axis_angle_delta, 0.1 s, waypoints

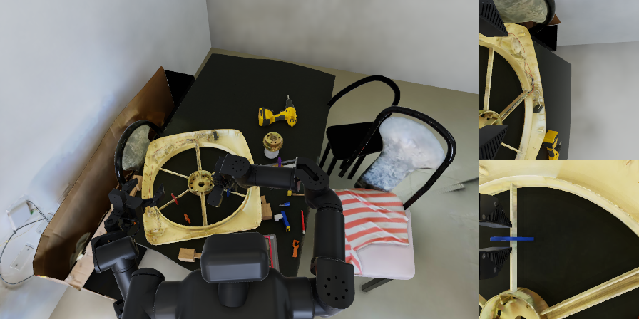R 504 21 86, 24 -11 -97, 39 92 0, 27. L 481 329 220, 92 -28 -27, -29 -96 2, 108. Camera -105 -22 1185, 57 -1 -82, -4 -100 -2

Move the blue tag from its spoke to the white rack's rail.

right position: 0.1 0.1 -0.3; rotation: -0.04 -0.16 0.99 0.2; gripper: 2.7
